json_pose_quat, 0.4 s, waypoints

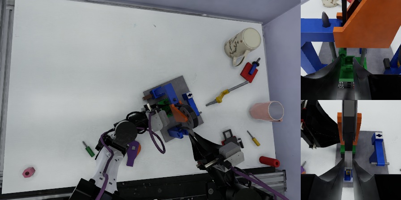R 245 -59 194, 88 38 -29, 41 -91 4, 12. L 341 -6 113, 41 -91 3, -91 -41 -1, 19. Camera 297 199 700, 12 -23 -97, -2 -97 23
{"right": {"position": [0.245, -0.059, 0.194], "rotation": [0.110, -0.784, -0.177, -0.585], "gripper": 0.012}, "left": {"position": [0.341, -0.006, 0.113], "rotation": [0.388, 0.582, -0.383, 0.604], "gripper": 0.019}}

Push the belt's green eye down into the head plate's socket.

{"right": {"position": [0.249, -0.057, 0.215], "rotation": [0.124, -0.766, -0.162, -0.610], "gripper": 0.000}, "left": {"rotation": [0.389, 0.583, -0.382, 0.602], "gripper": 0.018}}
